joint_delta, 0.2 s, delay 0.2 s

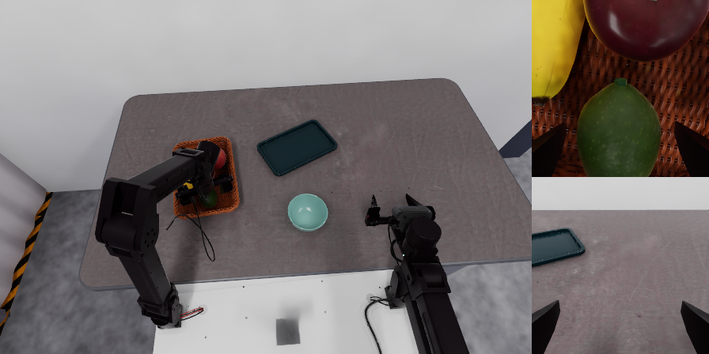R joints -4 4 0 -11 0 0, 237 -318 124, 96 -6 -26, -6 -100 1, 92. L joints -19 104 67 -45 -7 -34, 337 209 38, 16 5 -99, 28 -96 0, 82. Camera -130 49 862, 54 -3 -84, -8 -100 -2

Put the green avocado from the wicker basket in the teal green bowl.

L501502503496501501445
